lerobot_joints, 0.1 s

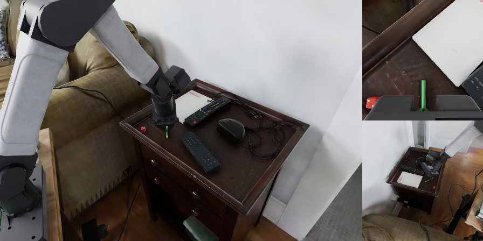R joints 18 128 68 -8 -23 -45, 389 169 17, 22 48 -85, 92 -39 2, 4. Camera 187 -368 526, 33 70 -64, 89 -45 -2
{"j1.pos": 18.3, "j2.pos": 127.5, "j3.pos": 68.0, "j4.pos": -7.7, "j5.pos": -23.2, "j6.pos": -44.5, "grip.pos": 6}

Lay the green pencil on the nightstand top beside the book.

{"j1.pos": 18.5, "j2.pos": 127.2, "j3.pos": 67.3, "j4.pos": -7.9, "j5.pos": -23.6, "j6.pos": -44.1, "grip.pos": 0}
